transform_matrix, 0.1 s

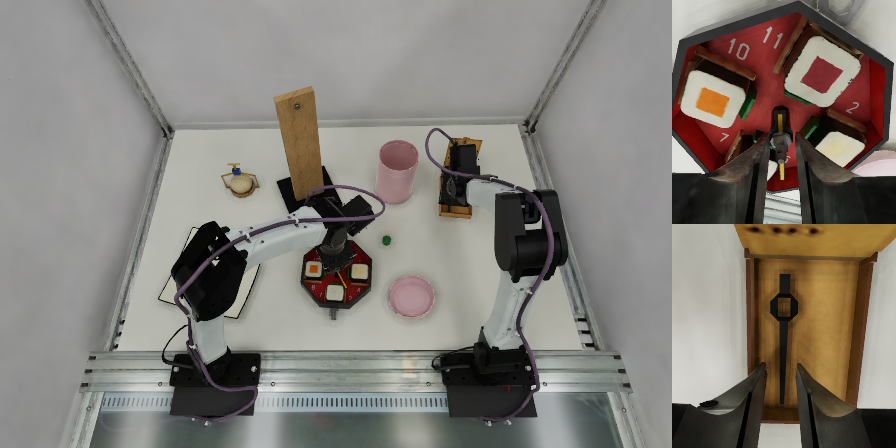R 451 -285 26, 59 -9 -80, -13 -99 1, 21. L 230 31 75, 22 8 -97, 43 -90 2, 19. Camera -160 2 970, 49 3 -87, 0 -100 -3
right matrix: 0.794 -0.127 0.594 0.451 -0.094 -0.992 -0.087 -0.285 0.600 0.014 -0.800 0.026; gripper: 0.021
left matrix: 0.877 0.428 0.218 0.230 0.422 -0.903 0.079 0.031 0.231 0.023 -0.973 0.075; gripper: 0.019

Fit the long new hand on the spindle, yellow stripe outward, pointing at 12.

right matrix: 0.778 -0.136 0.614 0.465 -0.100 -0.991 -0.093 -0.288 0.621 0.010 -0.784 0.024
left matrix: 0.875 0.433 0.217 0.229 0.422 -0.901 0.098 0.032 0.238 0.006 -0.971 0.074; gripper: 0.000
